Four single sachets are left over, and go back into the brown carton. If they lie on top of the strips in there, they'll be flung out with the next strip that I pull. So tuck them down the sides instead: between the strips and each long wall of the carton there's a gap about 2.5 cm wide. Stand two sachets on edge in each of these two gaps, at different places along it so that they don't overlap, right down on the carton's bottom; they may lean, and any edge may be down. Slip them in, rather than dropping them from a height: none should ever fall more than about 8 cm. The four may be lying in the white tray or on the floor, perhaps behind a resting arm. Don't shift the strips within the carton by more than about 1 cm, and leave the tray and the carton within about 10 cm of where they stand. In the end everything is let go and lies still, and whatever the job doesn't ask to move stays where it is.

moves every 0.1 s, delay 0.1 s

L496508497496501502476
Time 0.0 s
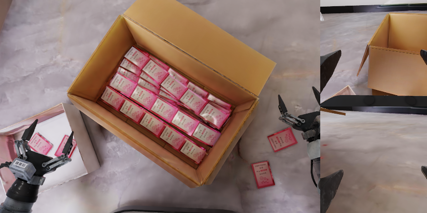C583 R585688282479526594597499522102e575612145 L418652256531521593595501468102e418589112

L493516494493501504477
L486525490489502506483
L483532486485503507495e472486501
L477539482481504509500e467484504
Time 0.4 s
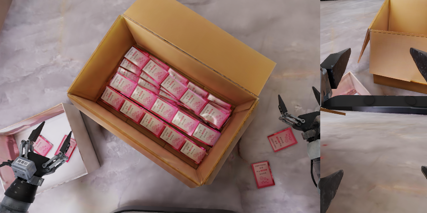C583 R585688282479526594597499522102e575612145 L413661252531537588594503465079e413586113

L479545478478505510500
L478545478477504510500
L476545479477504510500
L478546480477504509500
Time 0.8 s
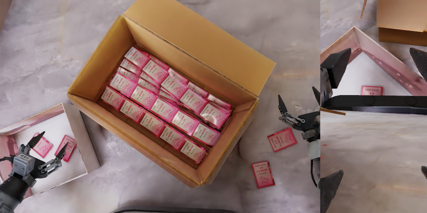C583 R585688282479526594597499522102e575612145 L405678244529564571591504459079e401582116

L479547482477503509500
L483540484479502508500
L486533485481501507500
L489528488485501505500
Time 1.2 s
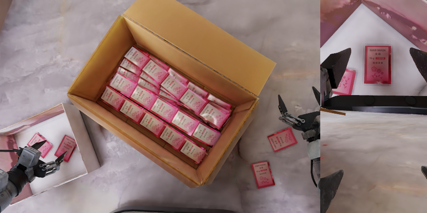C583 R585688282479526594597499522102e575612145 L396696236520587545589502455079e391583126

L492526490487501504500
L494528492490500504500
L498529497493500503500
L500527499496500501500
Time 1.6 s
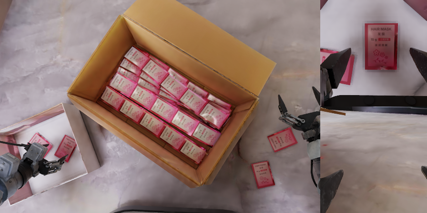C583 R585688282479526594597499522102e575612145 L392708232514595529589501454079e388587134

L500523501
L500513500
L500505499
hold
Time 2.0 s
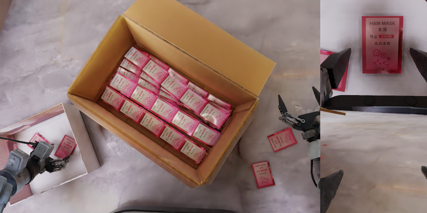C583 R585688282479526594597499522102e575612145 L392714232514595528589500454079e388590138

hold
L501503499500501500492
L501505497500501500492
L501506495500501500494
L501505496
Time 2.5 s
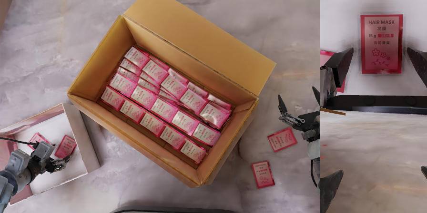C583 R585688282479526594597499522102e575612145 L392715232515595528589500453073e388590138

L501505497
L501506498
L501505500
L501504500
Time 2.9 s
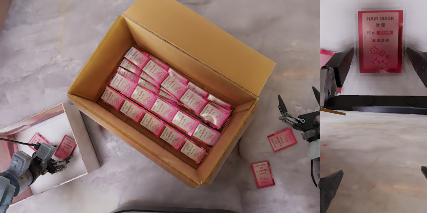C583 R585688282479526594597499522102e575612145 L392717231515595528588500453072e389591138

L500503500
L500504500
L501504500
L501504500
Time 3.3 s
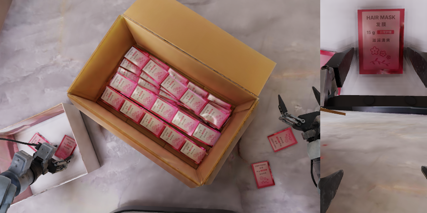C583 R585688282479526594597499522102e575612145 L392718231515595528588500453072e389591139

L500500500
L500500500
hold
hold
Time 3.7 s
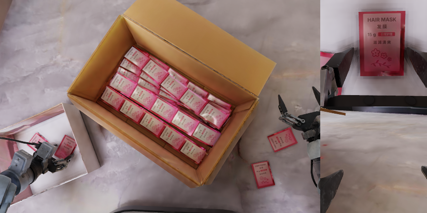C583 R585688282479526594597499522102e575612145 L392718232515595528588500453072e389592139

L500500500500500500482
L500500500500500500482
L499500499500500500487
L498500498500500501495
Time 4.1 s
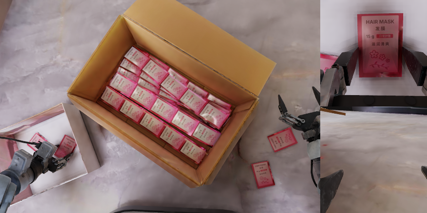C583 R585688282479526594597499522102e575612145 L393717232515595528588500453059e389592139

L498500498500500501495
L499500498
L499501498500500500506
L499501498
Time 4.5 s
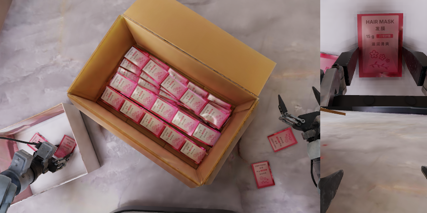C583 R585688282479526594597499522102e575612145 L393717232515595528588500453059e389591139

L499501498
L499501498
L499501498
L499491499
L499481499
L500465505503504502500
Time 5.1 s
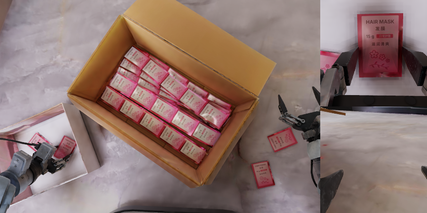C583 R585688282479526594597499522102e575612145 L392715231515595528588500453059e388590137

L501455508505506503500
L505445512508510504500
L508438516511514506500
L516435521513517507500
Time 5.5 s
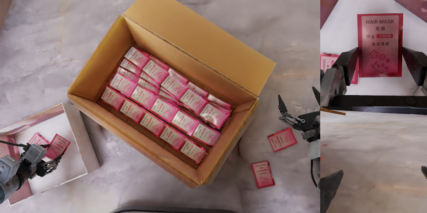C583 R585688282479526594597499522102e575612145 L393697234513593534583508444059e384580132

L522436523514519508500
L532442525514520508500
L539447525514520507500
L548454526514521506500
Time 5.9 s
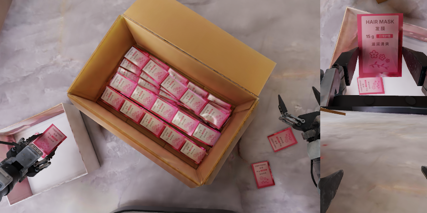C583 R585688282479526594597499522102e575612145 L402674243514587548563530428059e379568128

L552459526514522507500
L557466525513522506500
L560471524512522506500
L557476525513523506500
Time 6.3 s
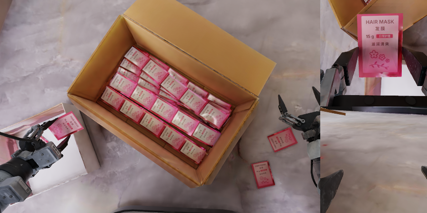C583 R585688282479526594597499522102e575612145 L421659254521578558535550421059e374564133

L555479524513524505500
L549485520512523506500
L546487520512523506500
L545490518512523506500
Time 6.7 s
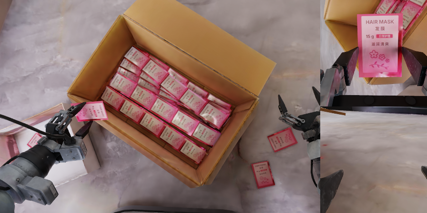C583 R585688282479526594597499522102e575612145 L445651263537569562499567426059e368567147

L541493519512522507500
L540496517511522507500
L539498517511522508500
L539500517512522508500
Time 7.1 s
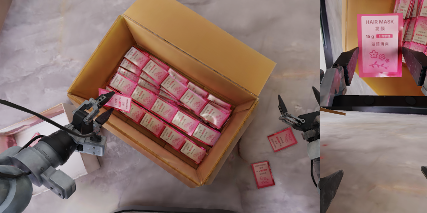C583 R585688282479526594597499522102e575612145 L460649270550563559469577444059e368575159

L541501516511522508500
L539502515511521508500
L539501516511521508500
L538502514511521509500
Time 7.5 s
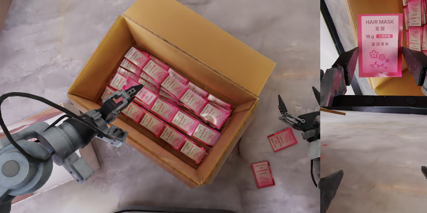C583 R585688282479526594597499522102e575612145 L477651275560561552445578471059e373585170

L537501515511521510500
L536500513510522510500
L534498514509522510500
L532498514509522510500
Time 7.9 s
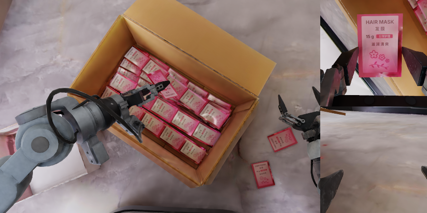C583 R585688282479526594597499522102e575612145 L491651280566564540430571503059e380592185

L532497514509522510500
L530498512508521510500e511495551
L528499511508519509500e509488552
L522504508507517508508
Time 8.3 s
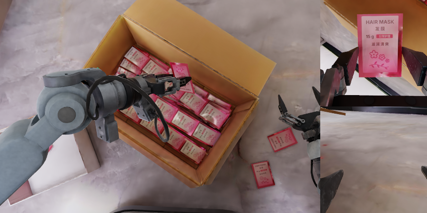C583 R585688282479526594597499522102e575612145 L502651284567568529426560530059e385594200

L521507505505514507500
L516512503503509505500e508490529
L514514501502506503500e504487526
L509528498501504502500
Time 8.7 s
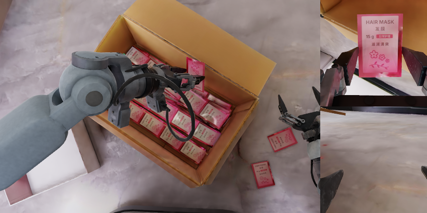C583 R585688282479526594597499522102e575612145 L510655285566572523428551546059e390592213

L510537496
L509539494
L509536494e509501510
L510529498e509498514
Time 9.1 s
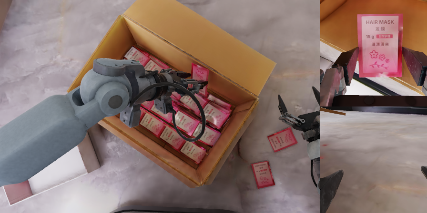C583 R585688282479526594597499522102e575612145 L514670284566572522428551548059e394593217

L509525501
L509518505
L509514507
L509509511
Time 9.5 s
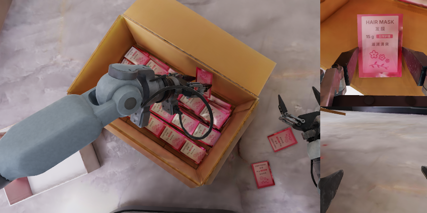C583 R585688282479526594597499522102e575612145 L518678285565573521428550548059e398593221

L510506514e512496516
L506501509e505493514
L500499503
hold
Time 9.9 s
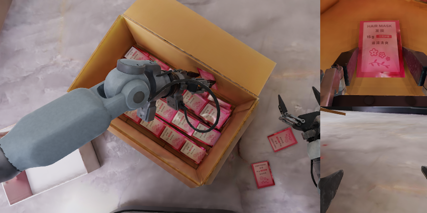C583 R585688282479526594597499522102e575612145 L520680288565573521428550548059e401593224

hold
hold
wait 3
L499509497504498501500
L499518494508496502500
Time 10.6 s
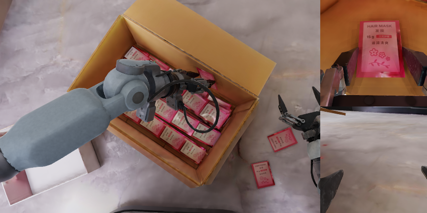C583 R585688282479526594597499522102e575612145 L520680288565572523428549549059e401593224

L500527489508498505500
L501529490507500508500
L503529496507500511500
L502531497507500513500
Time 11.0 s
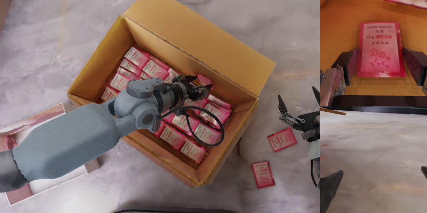C583 R585688282479526594597499522102e575612145 L519689287557574534422536552059e403597221

L503528496502501508500
L502525495498501504500
L498521500494502505500
L500518499490503506500
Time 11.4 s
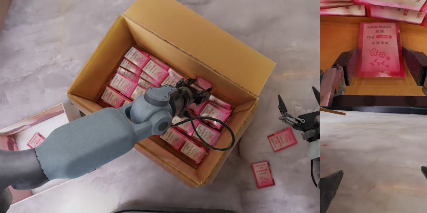C583 R585688282479526594597499522102e575612145 L519700286549580535420526554059e410600223

L501507504494502504520
L500501505499500501520
L500500501500500500515
hold
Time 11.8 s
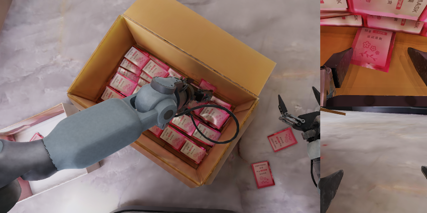C583 R585688282479526594597499522102e575612145 L519703287546584529420526554078e414599226

hold
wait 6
L498491499
L495482499500499500500
L486471499499495499500
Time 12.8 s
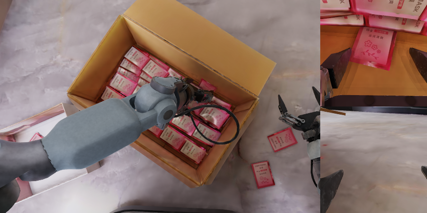C583 R585688282479526594597499522102e575612145 L518700286546584528419526553078e411598224

L480463497498492499500
L467460492497487499500
L460458487495482498500
L452460484494481498500e457485474
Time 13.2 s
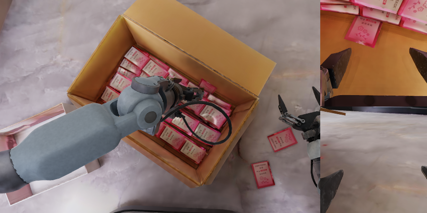C583 R585688282479526594597499522102e575612145 L507687285541586531412528538078e401595220

L451460484494481498500e459481475
L448461485494483500500
L449460484494485500500
L447461486494487500500
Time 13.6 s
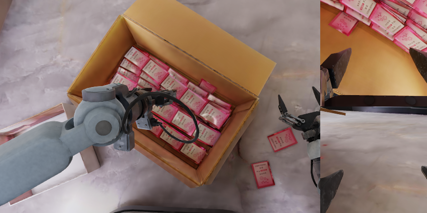C583 R585688282479526594597499522102e575612145 L485673278533589532406531510078e384588210

L446464486493488500500
L443469486493488501500
L440473486493489502500e471465471
L437481484492489502500e473464469
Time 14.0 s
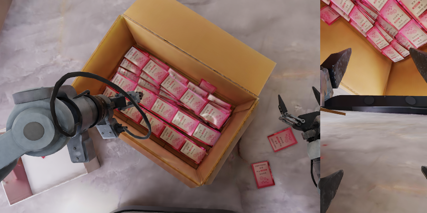C583 R585688282479526594597499522102e575612145 L459658271526593527405530487078e369571199

L436487484492488502500
L435497482492488502500
L435504482491488501500
L435515480489488502500
